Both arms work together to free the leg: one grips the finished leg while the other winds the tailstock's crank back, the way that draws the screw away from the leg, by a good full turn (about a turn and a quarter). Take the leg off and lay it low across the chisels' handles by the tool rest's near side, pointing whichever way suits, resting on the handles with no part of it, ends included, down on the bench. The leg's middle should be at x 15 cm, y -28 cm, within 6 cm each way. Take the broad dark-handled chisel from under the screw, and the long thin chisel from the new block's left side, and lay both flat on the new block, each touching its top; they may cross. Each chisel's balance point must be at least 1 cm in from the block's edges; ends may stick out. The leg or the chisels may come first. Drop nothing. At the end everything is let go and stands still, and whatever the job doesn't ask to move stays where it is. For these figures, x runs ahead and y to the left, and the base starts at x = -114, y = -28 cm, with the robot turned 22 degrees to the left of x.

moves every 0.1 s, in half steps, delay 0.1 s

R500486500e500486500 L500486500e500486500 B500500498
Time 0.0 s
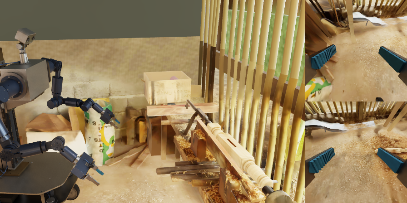C520 R423745593574567494492500400092e297704595 L423759804573568497494501400092e298707816 E500530

R502470500e502472500 L502470494e502472498
R502462500e502464500 L502464494e502464498
R500462500e500464500 L502464498e500464500
R500464500e500464500 L502462498e502464500
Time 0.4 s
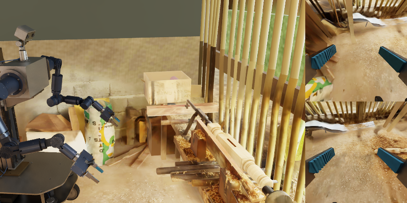C520 R423740592574567494492500400092e297699595 L423754804573568497494501400092e298702816 E500530

R502464502e502464500 L502464496e500466500
R502462502e502464500 L502464496e500466500
R500464500e500464500 L500464498e500464500
R500464500e500464500 L500464498e500464500
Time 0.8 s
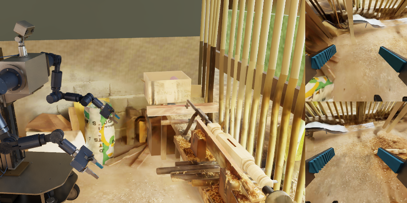C520 R423733592574567494492500400092e297692595 L423747804573568497494501400092e298695816 E500530

R500462500e502464500 L502464496e500466498
R502462500e502464500 L502464496e502466498
R502464500e502464500 L502464498e500464500
R500464500e500464500 L502462498e500464500
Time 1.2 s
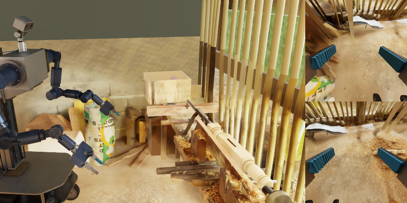C520 R423726593574567494492500400092e297685595 L423740804573568497494501400092e298688816 E500530

R500464500e500464500 L502462496e500466500
R502472500e502474500 L500474496e500476500
R502486500e502488500 L502488496e500488500
Re500494502 L502498496e500494498
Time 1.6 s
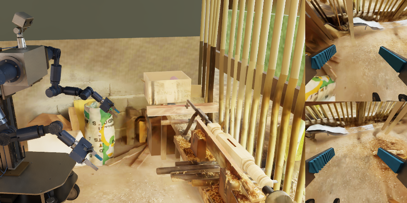C520 R423721593574567494492500400092e297680596 L423734804573568497494501400092e298683817 E500530

Re500494502 Le500494498
Re500494500 L502498498e500494500
Re500494500 L502498498e500494500
L500498498
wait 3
R489490493500508500500 L495490492502506500500
R481484487502514498500 L493482486504514498500
R464470474502526498500e476504504 L486466475510526495493
R449454461502540496500e473504518 L479452463514538493493
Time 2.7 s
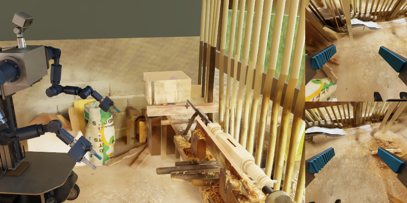C520 R420717590574566488483501401092e295681598 L423730801574567492486504401089e298682821 E500530

R441450458500544496500 L477448459516542493493
R437448460502546496500 L477446457516542493494
R437446458504546496500 L477444455516544493492
R439448458504546496500 L475444458516544493493
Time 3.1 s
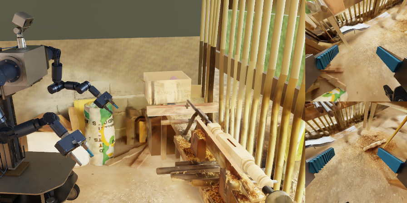C520 R407706581568564464451503413092e291682605 L418719791573564476456517412079e299678837 E500530

R439448458504546496500 L475444458516544493492
R439446458504546496500 L477444457516544493493
R439446458502546496500 L477444457515544491492
R439446460502546496500 L477444459515544491494
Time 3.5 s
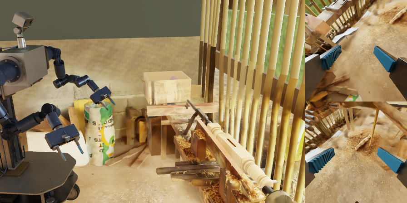C520 R393695571553564444423507436092e294681615 L413707781565564460430529435067e308667854 E500530

R439444460504548496500 L477442457516544493493
R439444458504546494500 L477442457516544493493
R439446458504546494500 L477442457516544493492
R439446458504548496500 L479442457516542493494
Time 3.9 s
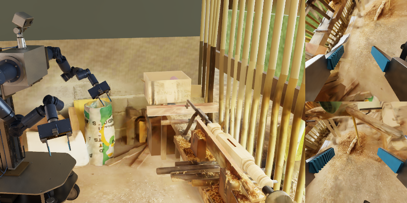C520 R380683561532564430406511468092e303678619 L407695771552567447415540466057e322653864 E500530

R439444458504548496495 L479440459515542491492
R439444460504546494495 L479438457513544491493e569424507
R443446460502544494500 L479442459514542493493e566434495
R443448462502544496500 L481444461514540493494
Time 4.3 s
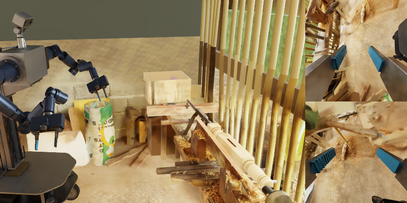C520 R366672553508565425401515503088e317674618 L402682762537570439412547501046e336638867 E500530

R460462473502532498500 L488458473510528495500
R477476484502518498500 L493472482506516498500
R487488493500508498500e513490517 L495486490504508498500e509510487
R498496498e504494524 L500496498e497516492
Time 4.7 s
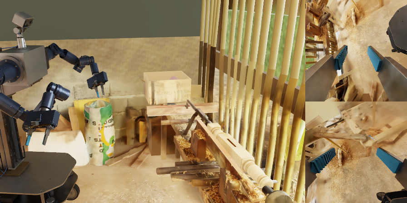C520 R358665547493566425404517524088e325669614 L400675757528574439416550521043e345631864 E500530

hold
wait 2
B505499502
B510498504
B515497505
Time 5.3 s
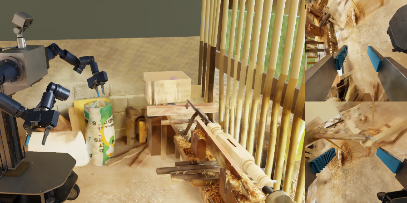C520 R358665547493566425405517524088e326669617 L400674756528574439416550521043e346633863 E500530

B518496506
B519495507
B519495507
B519494507
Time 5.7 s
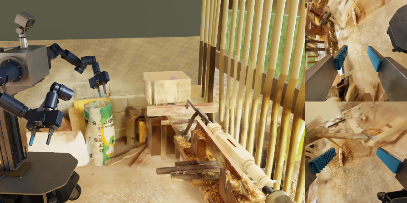C520 R364665547494566425404517523088e330669617 L404674757529574439416550521043e348633863 E500530

B520494507
B520494507
B520495507
B520495507
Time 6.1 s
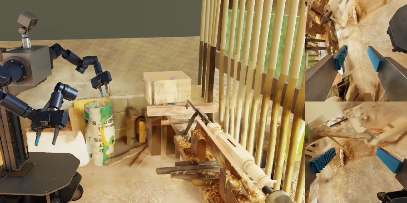C520 R370665547495566425404517522088e336669616 L408675757530574439416550519043e351633863 E500530

B519495507
B519494507
B519494506
B520494506
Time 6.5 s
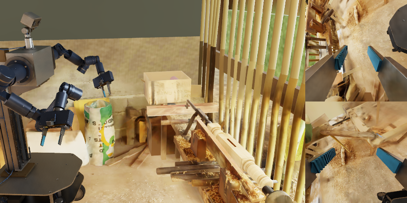C520 R377665547496566425404517521088e342669616 L412675758530574440415550518043e354633863 E500530

B520495507
B520495507
B520495507
B519494507
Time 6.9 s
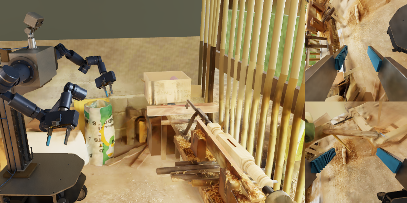C520 R384665547496566425404517520088e348669615 L416675758531574440415550517043e357633862 E500530

B519494507
B519494507
B520495507
B520495507
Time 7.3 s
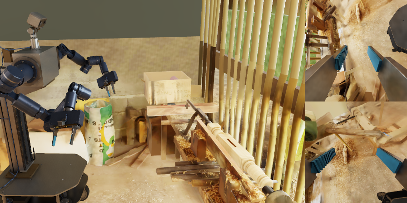C520 R391665547497566425403517519088e354669615 L421675759532574440415550516043e359633862 E500530

B520495507
B520494507
B519494507
B519494507
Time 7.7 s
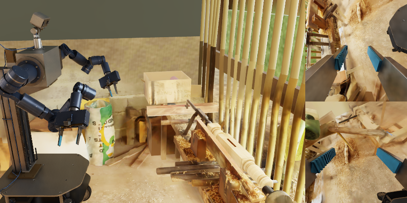C520 R398665548498566425403517517088e361669615 L425675759533574441415550515043e362633862 E500530

B519495506
B519495506
B520495507
B520494507
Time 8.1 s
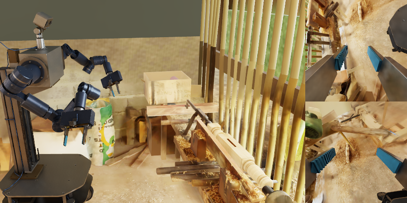C520 R405665548499566425403517516088e366669614 L429675760533574441414550514043e365633862 E500530

B520494507
B520494507
B519494507
B519495507
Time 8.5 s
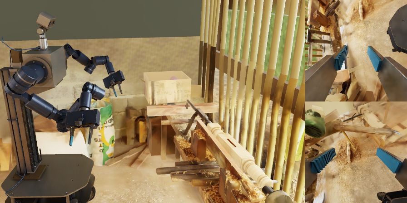C520 R412665548500566425403517515088e373669614 L433675760534574442414550513043e368633861 E500530

B519495507
B519495507
B520494507
B520494507
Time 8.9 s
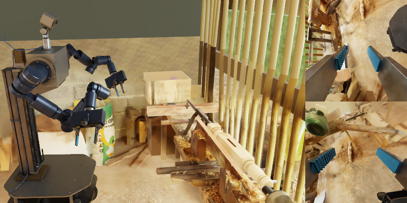C520 R419665549501566425402517514088e379669614 L437675761535574442414550512043e371633861 E500530

B520494507
B520494507
B519495507
B519495507
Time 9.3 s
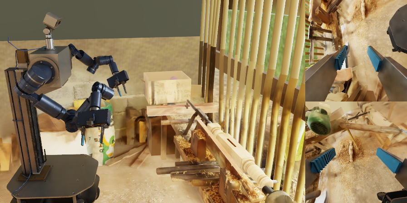C520 R426665549502566425402517512088e385669614 L442675762535574442414550511043e374633861 E500530

B519495507
B519494507
B520494507
B520494507
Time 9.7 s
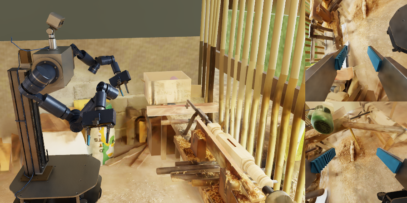C520 R432665550503566425402517511088e391669614 L446675763536574443414550510043e377633861 E500530

B520494506
B520494506
B519494507
B519495507
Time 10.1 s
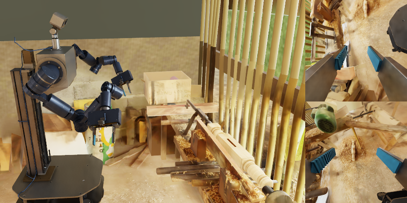C520 R439665550504566425402517510088e397669614 L450675763537574443414550509043e380633861 E500530

B519495507
B519495507
B519494507
B519494507
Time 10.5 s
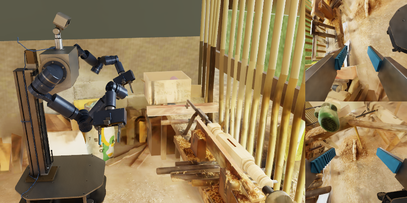C520 R446665551505566425402517509088e403669615 L454675764538574444414550508043e383633861 E500530

B520494507
B520494507
B520495507
B519495507
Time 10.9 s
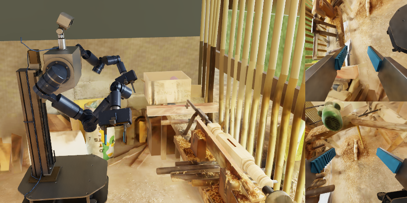C520 R453665552506566425402517507088e409669615 L458675765538574444414550507043e386633861 E500530

B519495507
B519494507
B519494507
B520494507
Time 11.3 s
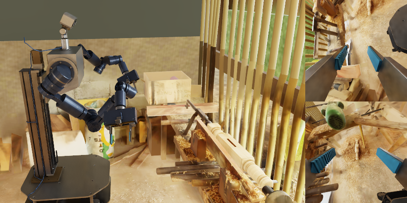C520 R460665553507566425402517506088e415669615 L462675766539574445413550505043e389633861 E500530

B520494507
B520494507
B519494507
B519495507
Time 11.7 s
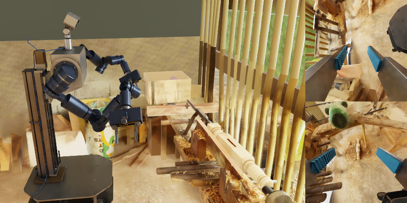C520 R467665554508566425402517505088e421669616 L466675767540574445413550504043e392633861 E500530

B519495506
B519495507
B519495507
B519494507
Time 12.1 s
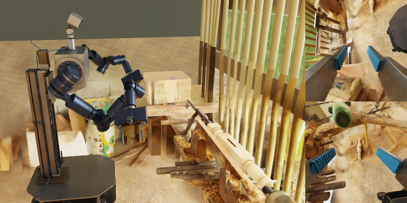C520 R473665555509566425402517504088e427669616 L470675768540574446413550503043e395633861 E500530

B519494507
B520494507
B520495507
B520495507
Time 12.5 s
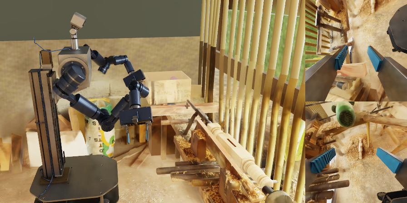C520 R480665556510566425402517502088e433669617 L475675769541574446413550502043e397633861 E500530

B519495507
B519495507
B519495507
B519495507
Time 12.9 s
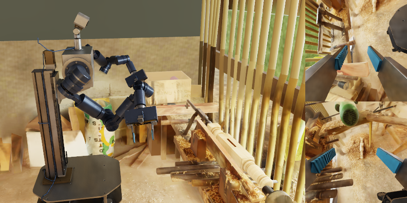C520 R487665557511566426402517501088e439669617 L479675771542574447413550501043e400633862 E500530

B520495507
B520495507
B520495507
B520495507
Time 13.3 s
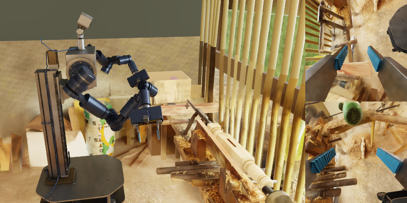C520 R494665559512566426402517500088e445669618 L483675772542574447413550500043e403633862 E500530

B519496506
B519496507
B519496507
B520496507
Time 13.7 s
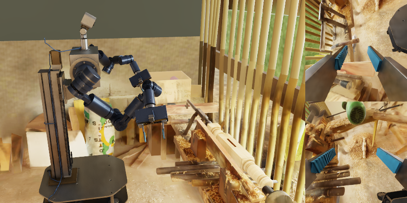C520 R500665560513566426402517499088e451669619 L487675773543574448413550499043e406633862 E500530

B520496507
B520496507
B520497507
B520497507
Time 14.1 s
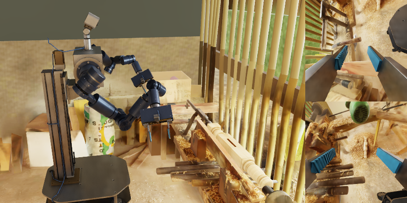C520 R507665561513566426402517498088e457669619 L491675774544574449413550498043e409633862 E500530

B520497507
B520497507
B520497507
B520497506
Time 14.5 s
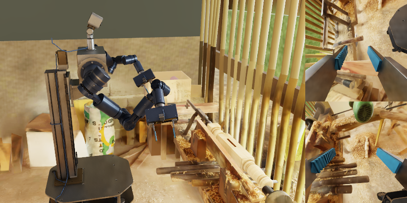C520 R514665563514566426402517496088e463669620 L495675775544574449413550497043e412633862 E500530

B520497507
B520497507
B520497507
B520497507
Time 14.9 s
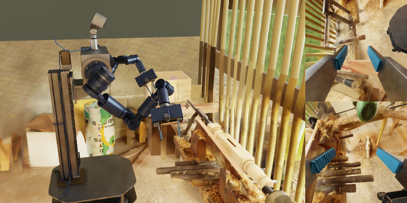C520 R520665564515566426402517495088e469669621 L499675777545574450413550496043e415633863 E500530

B520497507
B520497507
B520497507
B520497507
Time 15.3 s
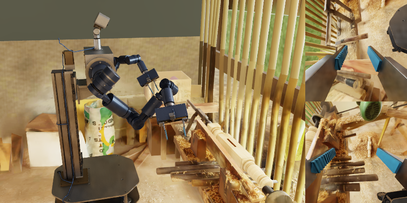C520 R527665566516566427402517494088e475669622 L503675778546574450414550494043e418633863 E500530

B520497507
B520497506
B520497506
B520497507
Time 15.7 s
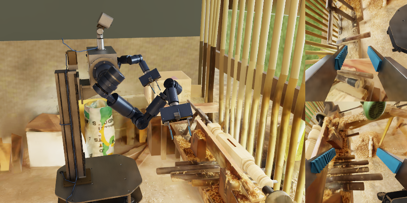C520 R534665568517566427402517493088e481669624 L507675780546574451414550493043e421633863 E500530

B520497507
B520497507
B520497507
B520497507
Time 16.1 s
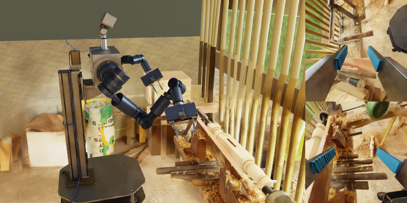C520 R540665570518566427402517491088e486669625 L511675781547574451414550492043e424633864 E500530

B520497507
B520497507
B520497507
B520497507
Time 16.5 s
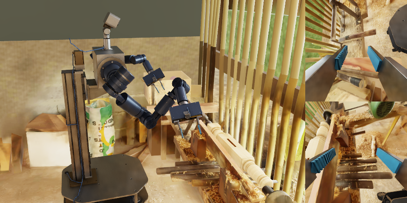C520 R547665572519566427402517490088e492669626 L514675783548574452414550491043e426633864 E500530

B520497507
B520497507
B520497507
B520497507
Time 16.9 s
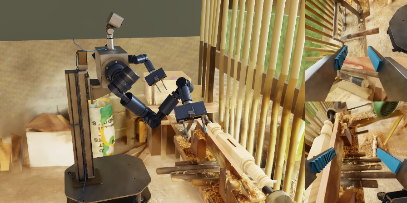C520 R553665574520566428402517489088e498669627 L518675784548574453414550490043e429633865 E500530

B520497507
B520497507
B520497507
B520497507
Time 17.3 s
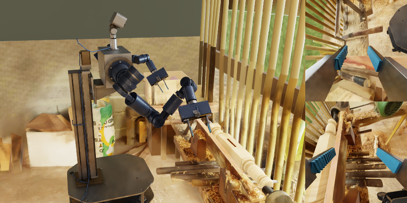C520 R560665576521566428402517488088e504669629 L522675786549574453414550489043e432633865 E500530

B520497506
B520497507
B520497507
B520497507
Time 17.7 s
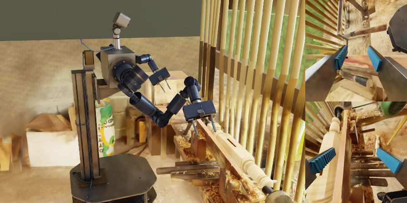C520 R566665578522566428402517486088e510669630 L526675788549574454414550488043e435633866 E500530

B520497507
B520497507
B520497507
B520497507
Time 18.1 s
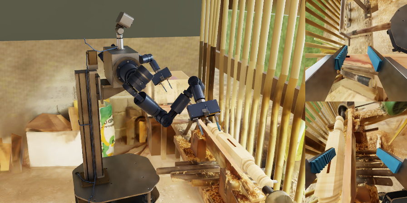C520 R573665581523566428403517485088e516669632 L530675790550574454414550487043e438633867 E500530

B520497507
B521497507
B521497507
B521497507
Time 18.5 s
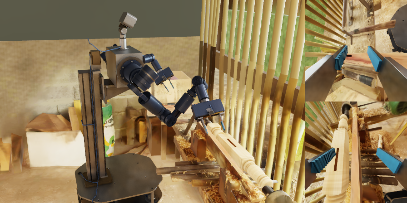C520 R579665583524566429403517484088e521669634 L534675792550574455414550486043e440633867 E500530

B520497507
B520497507
B520497506
B520497506
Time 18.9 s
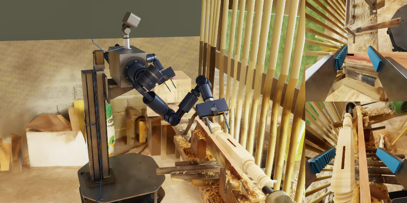C520 R586665586525566429403517483088e527669636 L537675794551574456415550485043e443633868 E500530

B515498505
B510499503
B506500502
hold
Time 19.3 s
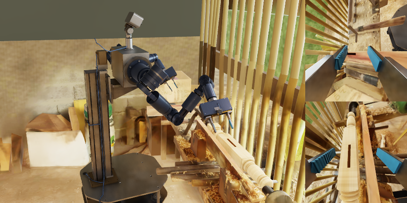C520 R590665588525566429403517482088e531669637 L540675795551574456415550484043e446633869 E500530

hold
hold
E472608
E472608
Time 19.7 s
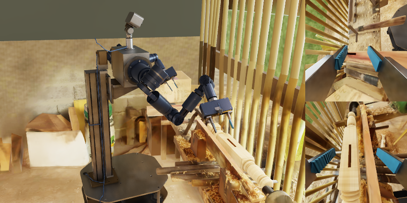C520 R591665588525566429403517482088e532669637 L541675795551574456415550484043e446633869 E499533

E490561
E499514
hold
hold
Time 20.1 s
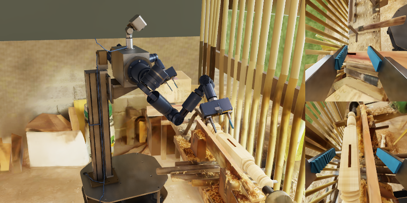C520 R591665588525566429403517482088e532669637 L541675795551574456415550484043e447633868 E495551

R506508500501500504500 L510512493499500504500
R513516499500500506500 L518524486498500508500
R525530501497498510500 L536542477497500512493
R533544501496496515500e502496509 L550560468495500517493e567550444
R534546497497496518500e504494509 L553564461495500519495e573554431
